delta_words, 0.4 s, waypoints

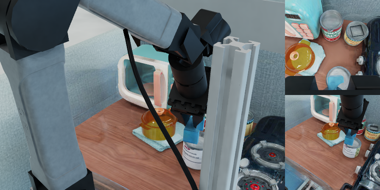R 100 409 615, 23 81 54, 91 1 -41, 13. Camera 511, 0 48 88, 100 0 0

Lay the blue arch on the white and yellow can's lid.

R right 9 down 2 away 8 tipaway 0 close 6
